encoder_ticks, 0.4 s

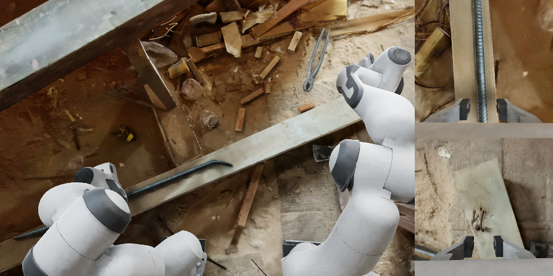R joints -12 42 -7 -97 8 139 105, 638 -439 135, 0 0 -100, -99 -13 0, 28. L joints 40 9 9 -163 4 168 -21, 215 482 116, -9 -4 -100, 93 35 -10, 37. Camera 152 14 1317, 24 11 -97, 5 -99 -10
1913,2530,1964,939,2134,3630,3238,28,2498,2153,2152,188,2094,3956,1814,37

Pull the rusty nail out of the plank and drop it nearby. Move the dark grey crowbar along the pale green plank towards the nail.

1914,2560,1961,970,2141,3629,3265,28,2501,2188,2150,190,2073,3995,1794,38
